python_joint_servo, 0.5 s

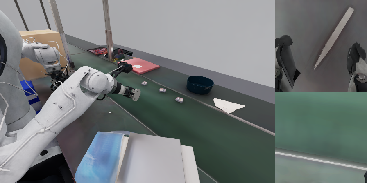R joints -89 -73 91 -125 -75 0 63, 460 -256 134, 81 10 -58, 14 -99 3, 120. L joints 52 -41 -24 -130 43 -22 -68, 216 65 58, -1 -40 -91, -100 3 0, 64. Camera 107 -687 484, 58 62 -53, 73 -68 1
right.servo_j([-1.552, -1.277, 1.594, -2.187, -1.301, 0.004, 1.096])
right.gripper.move(0.120)
left.servo_j([0.899, -0.720, -0.419, -2.263, 0.758, -0.382, -1.190])
left.gripper.move(0.064)

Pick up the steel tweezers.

left.servo_j([0.817, -0.772, -0.344, -2.152, 0.774, -0.724, -1.166])
left.gripper.move(0.036)
